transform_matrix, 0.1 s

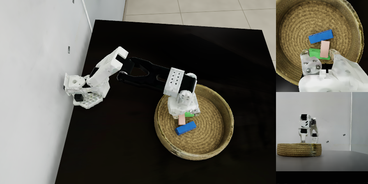R 106 256 45, 4 8 -100, 5 -100 -8, 42. Camera 284 125 540, -46 2 -89, 5 100 -1
matrix: 0.998 0.047 0.035 0.106 0.044 -0.996 0.079 0.256 0.039 -0.077 -0.996 0.045; gripper: 0.042

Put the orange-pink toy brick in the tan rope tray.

matrix: 0.998 0.048 0.042 0.105 0.043 -0.995 0.094 0.254 0.046 -0.092 -0.995 0.058; gripper: 0.043
